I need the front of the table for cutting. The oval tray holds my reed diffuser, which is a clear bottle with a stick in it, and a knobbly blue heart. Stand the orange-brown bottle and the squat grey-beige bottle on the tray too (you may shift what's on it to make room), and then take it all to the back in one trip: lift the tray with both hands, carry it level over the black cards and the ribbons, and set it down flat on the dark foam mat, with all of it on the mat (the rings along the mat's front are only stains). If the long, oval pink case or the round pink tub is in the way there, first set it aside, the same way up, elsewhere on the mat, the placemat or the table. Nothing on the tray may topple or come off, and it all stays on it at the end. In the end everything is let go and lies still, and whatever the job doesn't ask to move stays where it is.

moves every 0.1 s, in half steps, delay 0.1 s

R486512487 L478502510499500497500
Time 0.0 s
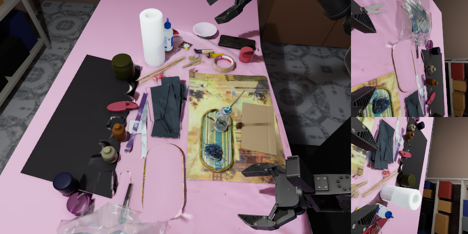C554 R521619442419558488485499599108e643609423 L533657298422560519524501597108e657584266

R469522476501500498500 L457504519
R443538454500498496494 L417498537500502496491e417580485
R427550441500498494494 L394502546499504493491e384602488
R417556428499496493490 L371492554499506497486
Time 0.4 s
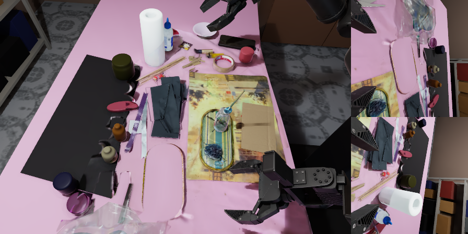C554 R514626436421560489486498599106e637611423 L523660302426565518525501597105e647594266

R414558427499496493493e418518504 L370496556500504496490
R411558428500496494491e418514500 L370496556499504493488
R413560429501496492494 L370496556499504493492
R412558426500496494491 L368496555499504493488e336536535
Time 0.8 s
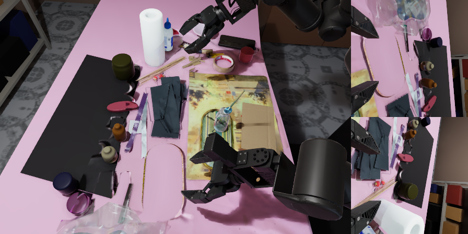C554 R497639423424564489485499599096e621614423 L499661312431570519528501596091e617612272

R410556425499498493493 L372498557499504493491e338514534
R412558426499498493491 L370496552496504494488
R409554427500498496493e413494481 L375500556497504492492
R410556430500498494491e413486485 L380500554499504493489
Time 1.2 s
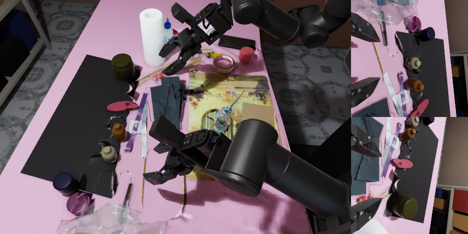C554 R479651409428568488484500599087e604615416 L474663323437575519530501595078e586615280

R412556435501496492494 L388500550499504491492e368454531
R416552432500498494492 L415500536499502493492e398456516
R421550436500498494494 L438496519
R440536451500498496494e432472491 L470500509
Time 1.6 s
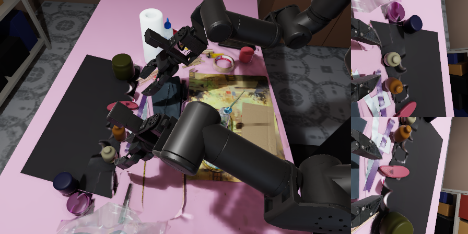C554 R464662398431572488483500599079e588613411 L456664332441578520532499595068e564609286

R457522469e449476507 L492498508
R477510493 Le490492487
R494502500 Le490492487
L496500494
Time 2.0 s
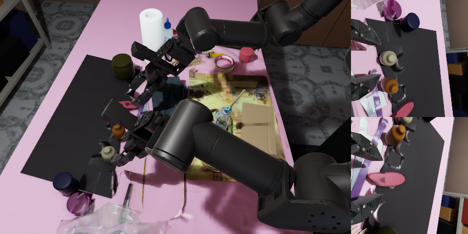C554 R455668390433573488482500598074e578609410 L453664333441578520532499595066e560606286

hold
hold
hold
hold
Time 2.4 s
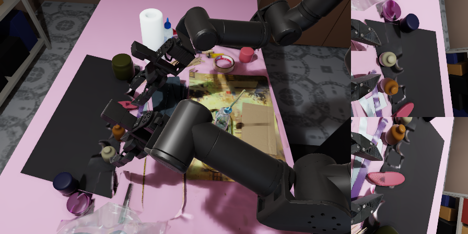C554 R455668390433573488482500598074e578608410 L453664333441578520532500595066e560606286

hold
hold
hold
R484516496 L487516505
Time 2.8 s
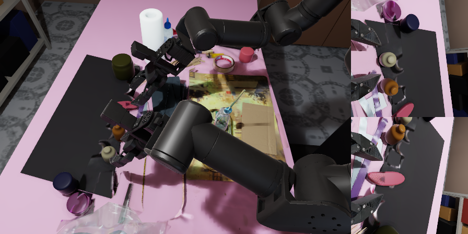C554 R455668390433573488482500598074e578608410 L453664333441578520532500595066e560606286

R470530494 L475532509
R459544489 L468546515
R451548488e436458497 L462552519
R459542489e437454500 L468546515e457468519
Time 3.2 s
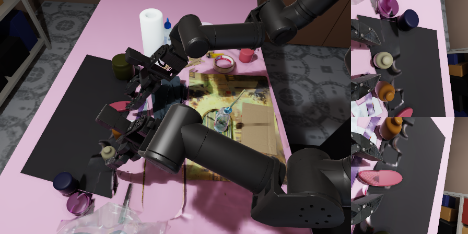C554 R448675389432572487482501598074e572605408 L447671334441578520532500595066e556603288

R466532503 L474538511e460468513
R482518501 L481520499
R497506492 L496506500
R500500496 L500498506
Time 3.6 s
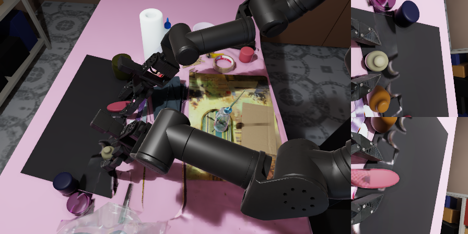C554 R443680389432573488482500598074e563598407 L442677336441579519532500595066e550599291

R500500496 L502500505
R500500496 L502500505
R500500496 L502500505
L501500503
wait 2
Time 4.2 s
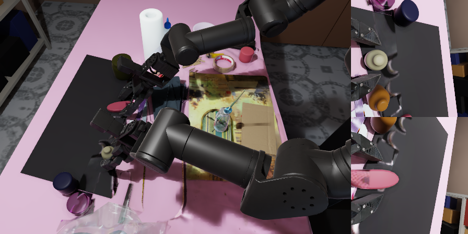C554 R443680388433573488482500598074e563598407 L442677336441578520532500595066e550599291

hold
R498498504501500498478 L502500501498500499488
R496494509501500498478 L502500501498500499488
R497494507500500500463 L499498502500500500471
R500498506500500500473 L498498499500500500476
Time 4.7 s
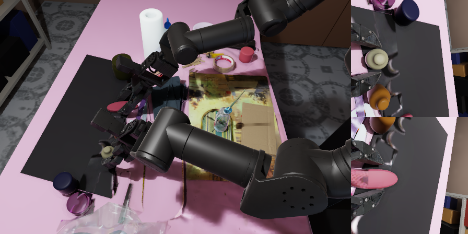C554 R442679388433573488482500598053e562598407 L443677336442579520532500595054e550599291

R500502504500500500483 L498498499500500500484
R503502503500500500488 L500498500500500500489
R503502503500500500488 L500500500500500500489
R503504503501500498488 L500500500500500500489
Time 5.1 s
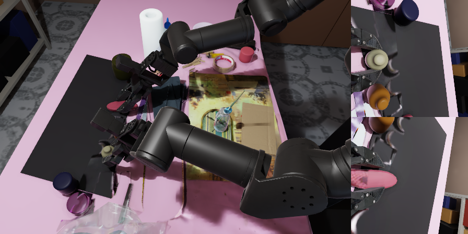C554 R442679389433573487482500598045e563598408 L442677337442579520532500595046e550599291

R506482502 L503478497
R509460504 L508456497500502500490
R526446511e538524555 L540452504500518500490e516508437
R549448518e554530568 L574462509500534500490e528510412
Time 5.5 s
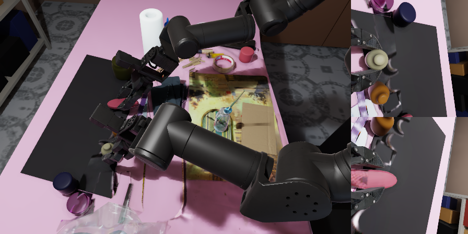C554 R444673389433574487482501598045e566600411 L445671337443579522535499594046e551600287

R585474531 L603488509497546501490
R609494531 L618500519499550502490
R625508538 L625510518498552499490
R625506538 L624508520498552499490
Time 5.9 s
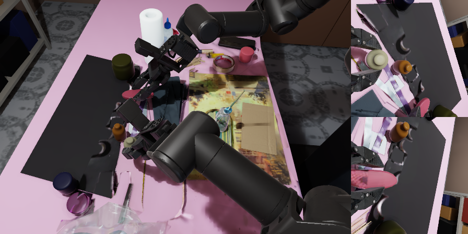C554 R461668395433573488481500598045e582607423 L465667340452579539563499578046e558600268

R623504539 L619506515497552501490
R623506539 L622506519500552500490
R624506539 L621506516498552499490
R624506539 L621506516497552501490
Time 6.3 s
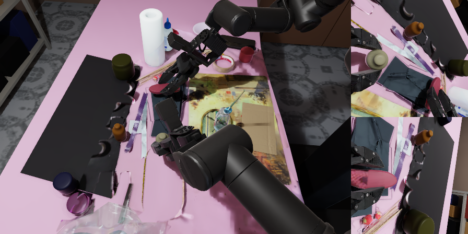C554 R485668402433573487481500598045e605610433 L490668344470579554587500548046e563595253

R624506539 L618504519499550502490e520482463
R624504539 L619504522500546500490e518488473
R622508536 L602508526501532498490
R616512534 L579508523501520498490
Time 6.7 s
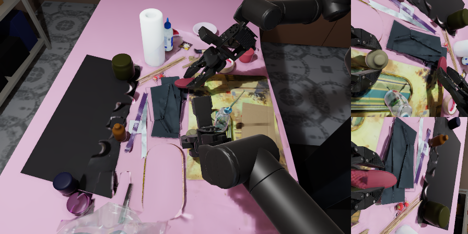C554 R509668409433573488482500598045e629605441 L513669348489579561599501517046e566591246

R597524528 L565506525500514500490
R578532522 L562508528500510500490
R557532515 L554508527
R544532514e535484493 L546508526
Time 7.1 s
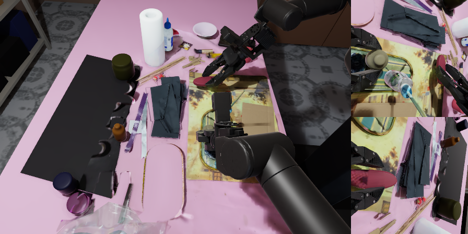C554 R525672414433573487482500598045e644597445 L524670352494579561600501508046e568592245

R525518508e521492491 L526504515
R510506502 L512502507
hold
hold
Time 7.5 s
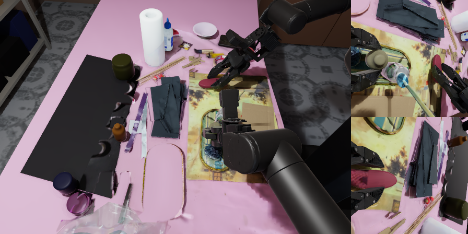C554 R531676416434574488481500598045e648595444 L530671355495579562600500507046e569593246

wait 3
R500508500 L493510501
R500520500 L486520503
R503524499 L486520503498502499490
R499514497 L487516501
R498506499500500500519 L490512502
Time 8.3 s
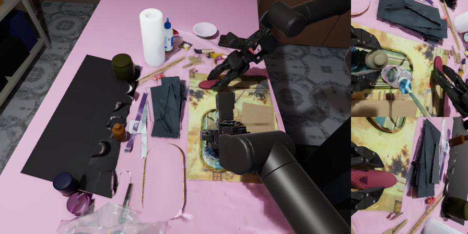C554 R531678416433573488482500598045e648596443 L528674356496579561600500507046e568595248

R498502499500500500519 L497510501
R500502500500500500515 L501504503501502498514
R500502500500500500506 L500500500501502498511
R509480499 L498500499500500500509
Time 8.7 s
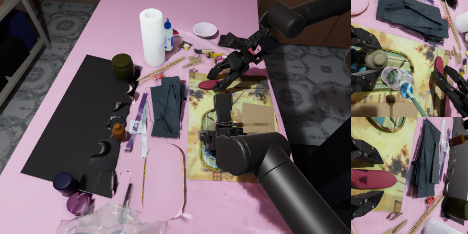C554 R530679416433573488482500598061e648596443 L527676356496579561600500506050e568595249

R515458500
R513458469494504504489 L502482486
R510470435489508506489 L503464471
R505488405484508506478 L482448460500492500500
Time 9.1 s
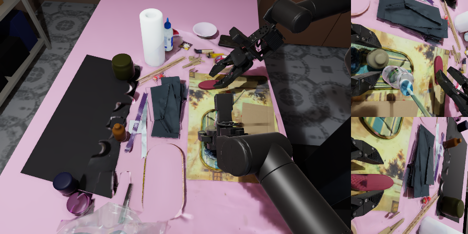C554 R532672412431572487484502599057e651595442 L527673354496579561600500506056e568594247

R497498399484508508483 L468440456500486500500
R495504403486508507479e509530432 L425458477501468503500
R496508412487508505486e506526433 L392480498501454503500
R496508433490504502491 L381490509502450501507
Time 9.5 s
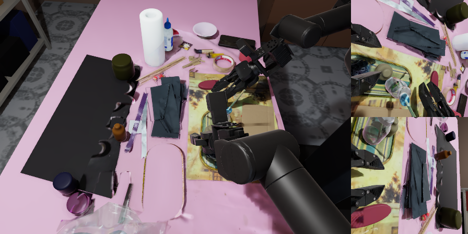C554 R532671393427566485490511599033e654599431 L517665348486579560597500523056e569591245

R498510454 L377492509500448500507e494558576
R496506479 L377492509500446500509e494560591
R499502491 L381490511503446499505
L381492509503448499506
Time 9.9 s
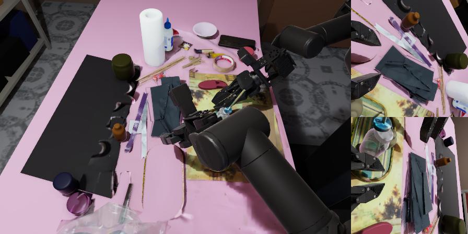C554 R531673384426565483490514599028e653602425 L491663350464579549581501558064e566602261

L380492508503448499500
L386490508503450499506
L391490506503452499500
L419492507503464499500
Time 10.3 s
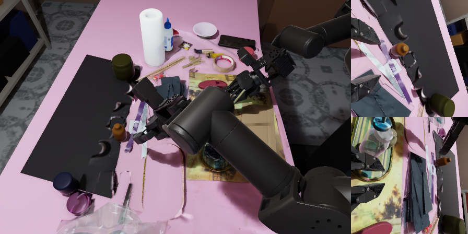C554 R531673384426565483490514599028e653602425 L467662351448579533555501584070e562607282

Re495498513 L444494505503476499500
Re495498513 L472498499500488500500e481488509
L489498500e489492491
L496500494
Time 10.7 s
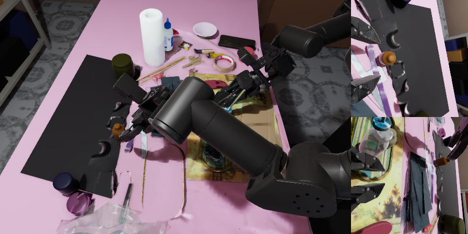C554 R531673385426565484490514599028e653602426 L458661352444579526542500591071e557605292

hold
hold
hold
hold
hold
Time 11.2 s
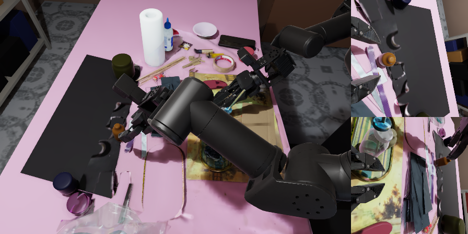C554 R531673385426565484490514599028e653602426 L458661352444579525542500591071e557604291

hold
L489516506
L476534511
L469550517
L464556519
L470550515e464470518
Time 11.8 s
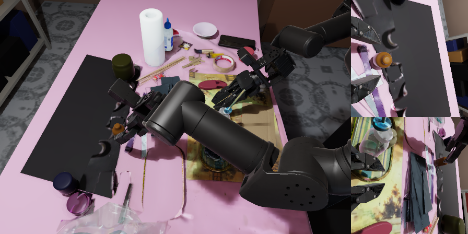C554 R531673385426565484490514599028e653602427 L452669354444579526541500591071e553602294

L476540511e466470514
L483522499
L497506503
L500500504
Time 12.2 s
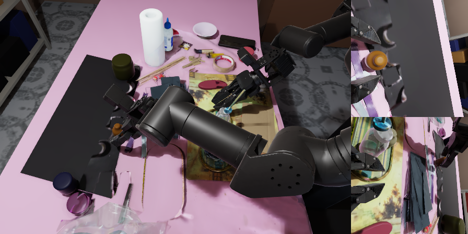C554 R531673385426565484490514599028e653602427 L448675356444579525541501591071e548597297

hold
hold
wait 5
L500500500500500500460
L500500500500500500460
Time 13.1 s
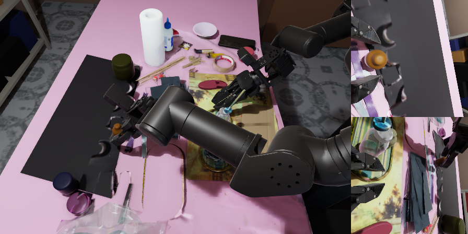C554 R531673385426565484490514599028e653602427 L448675356444579525542500591068e548597297

L500500500500500500468
L500500500500500500486
L500500500500500500489
L500500500500500500489
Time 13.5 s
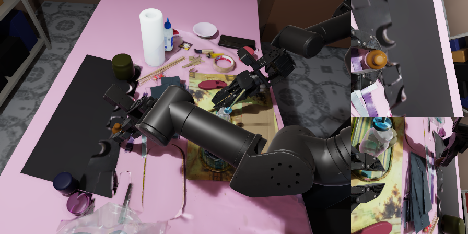C554 R531673385426565484490514599028e653602427 L448675356444579525542500591042e548597297

L500500500500500500489
L505476498
L508454497
L539448486502508501490
L575458477502514501490
L605484466500516500490
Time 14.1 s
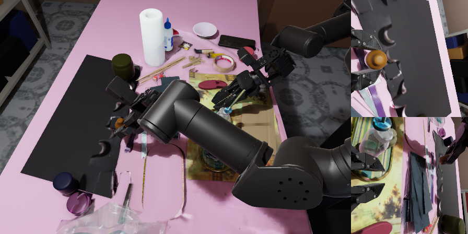C554 R531673385426565484490514599028e653602427 L454667355445579528545500589042e551600290

L618498472500520500490e567530402
L626506468500522500490e568520401
L627506467499522502490
L630506470500522500490
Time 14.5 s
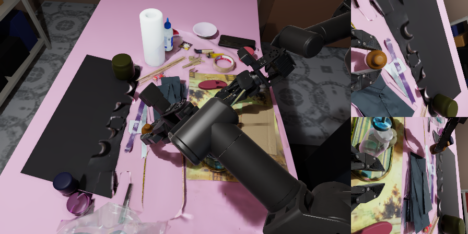C554 R531673385426565484490514599028e653602427 L477665349449579536558500582042e565605271

L632506471498522499490
L630504470500522500490
L631504473501522498490
L630506474498520499490
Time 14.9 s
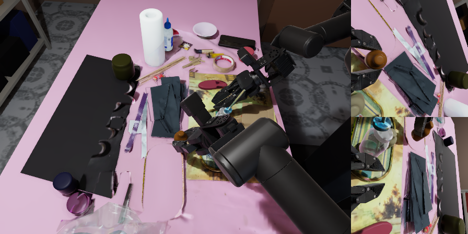C554 R531673385426565484490514599028e653602427 L503666343455578543570500572042e579603253

L630506479500518500490
L622508495501512498490e567480459
L611510505499506497490e562494483
L580506532
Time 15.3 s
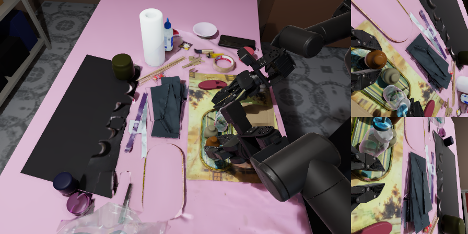C554 R531673385426565484490514599028e653602427 L527667340460579547577501564042e591598242

L554508547
L528504553
L515504547
L503500525
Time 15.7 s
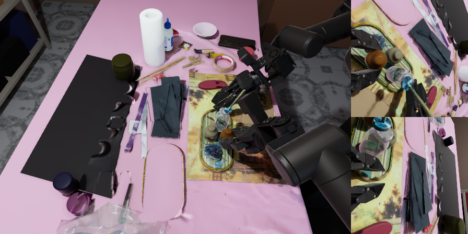C554 R531673385426565484490514599028e653602427 L537668349461579547577500564042e596602247

L499500508
hold
hold
hold
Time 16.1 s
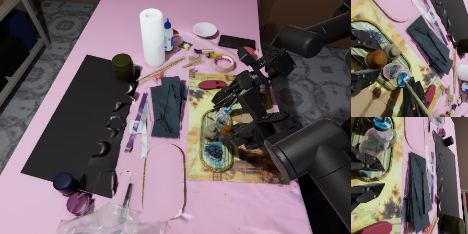C554 R531673385426565484490514599028e653602427 L537669351461579548577500564042e595604249

hold
L499510497500502500490
L499524497500504500490
L501526498
L503520499500504500490
L500514500
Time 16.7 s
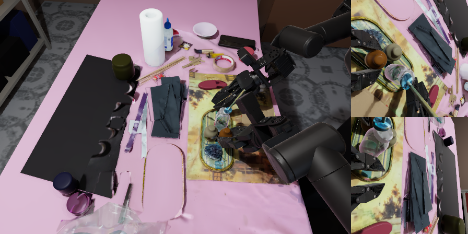C554 R531673385426565484490514599028e653602427 L537672351462579548578500562042e595604249

L499512497
L501504498500500500514
L501502498498500499511
L501502498498500499509
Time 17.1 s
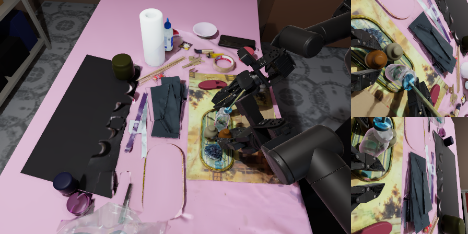C554 R531673385426565484490514599028e653602427 L537674351462579549579500561047e594603248

hold
L511490483
L524478469
L532472450502494501500
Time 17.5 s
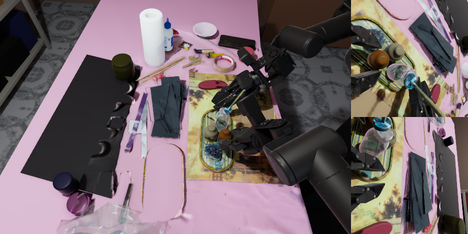C554 R531673385426565484490514599028e653602427 L538673349462579549579500561052e595602246

L532466440504488502500
L513484438506470500493
L489500448510456502493
L484512450512452503489
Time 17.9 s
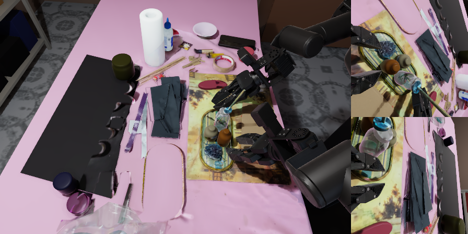C554 R531673385426565484490514599028e653602427 L540667338452575545568499573050e604594238

L481514453512452503492
L474520459510452502487e570516534
L466524466512450503490e568530550
L464524472512452503486
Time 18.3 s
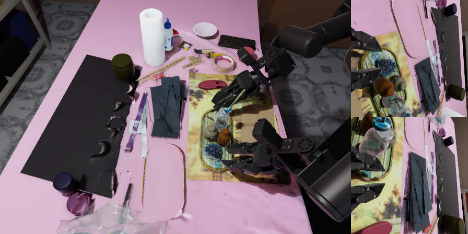C554 R531673385426565484490514599028e653602427 L534669330436570532539493592037e617595241

L464526476510458502490
L471518481508468501490
L480514485506478500494
L490508492502488501500
